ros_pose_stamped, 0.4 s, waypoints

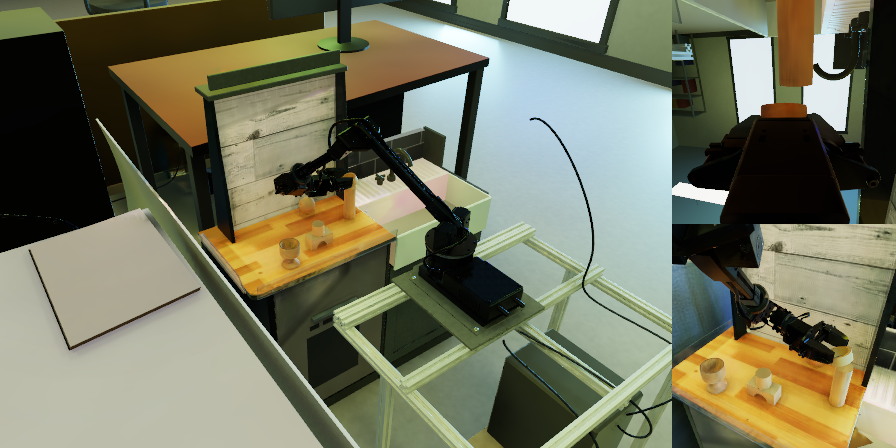R 368 -1 124, -16 -98 -12, 99 -17 3, 40. Camera -579 638 766, 69 -45 -56, -54 -84 0
pose: {position: {x: 0.3685, y: -0.0010, z: 0.1237}, orientation: {x: 0.576, y: 0.475, z: -0.502, w: 0.436}}
gripper: {position: 0.0397}

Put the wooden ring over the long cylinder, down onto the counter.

pose: {position: {x: 0.3792, y: 0.0001, z: 0.1204}, orientation: {x: 0.552, y: 0.492, z: -0.494, w: 0.457}}
gripper: {position: 0.0000}
